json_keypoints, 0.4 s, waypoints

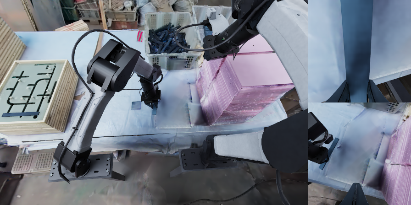R 307 -224 427, 45 13 -88, 25 -97 -2, 0. L 306 -55 75, -24 -24 -94, -8 -96 27, 21. Camera -74 0 768, 50 -7 -86, -7 -100 4
{"right": {"points": [252.9, -239.6, 532.4, 304.8, -214.4, 426.7, 309.8, -233.8, 426.4]}, "left": {"points": [335.2, -26.4, 187.5, 304.3, -75.2, 80.3, 307.7, -35.7, 69.2]}}

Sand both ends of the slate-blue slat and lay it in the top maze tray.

{"right": {"points": [266.1, -214.5, 482.7, 311.8, -175.4, 378.3, 320.2, -193.5, 377.2]}, "left": {"points": [354.1, 21.3, 216.0, 323.0, -39.4, 116.7, 327.2, -22.4, 107.0]}}
